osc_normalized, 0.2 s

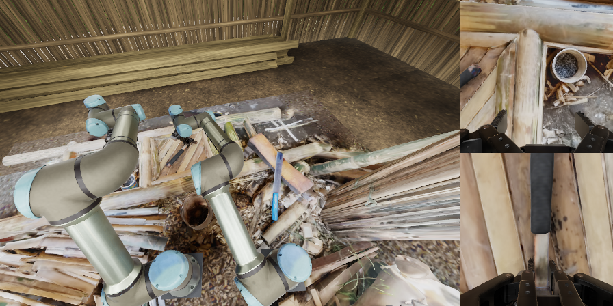R 757 276 119, 6 1 -100, 54 84 4, 19. L 605 564 280, -1 -1 -100, -28 96 0, 87. Camera -83 -4 1030, 63 -1 -77, -5 -100 -2

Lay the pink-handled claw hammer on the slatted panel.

[0.001, 0.001, -0.009, 0.000, 0.000, 0.000, 0.98, 0.000, 0.000, 0.000, 0.000, 0.000, 0.000, -1.00]
